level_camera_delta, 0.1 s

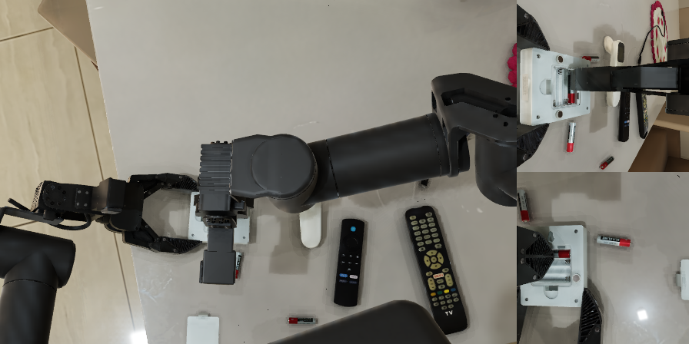R -57 1035 166, 0 100 1, -100 0 5, 0. L -93 1060 160, 90 42 -5, -5 0 -100, 82. Camera 1074, 0 98 22, 100 0 0

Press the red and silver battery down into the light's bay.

R501498497499499499500 L500500500500500500459
